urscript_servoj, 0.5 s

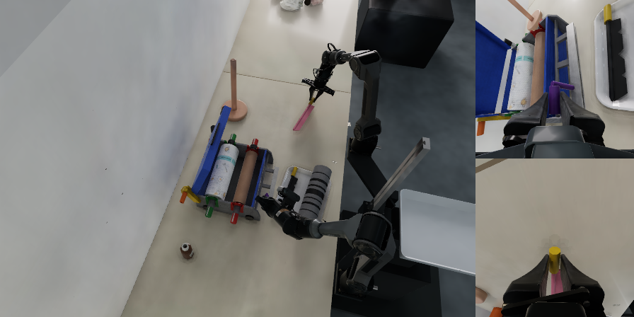R joints -56 115 -69 19 58 38, 232 -536 40, 13 25 -96, -96 28 -5, 15. L joints -16 94 -39 76 -29 3, 344 102 125, 51 -62 -60, -77 0 -64, 16. Camera 316 639 1234, 13 -52 -84, -97 -25 0
servoj([-0.9845, 2.0077, -1.2000, 0.3362, 1.0112, 0.6635]) # right
rq_move(215) # right
servoj([-0.2766, 1.6423, -0.6838, 1.3342, -0.5147, 0.0576]) # left
rq_move(213) # left

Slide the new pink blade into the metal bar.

servoj([-0.7636, 1.8817, -1.1367, 0.3152, 1.0094, 0.7935]) # right
rq_move(255) # right
rq_move(231) # left
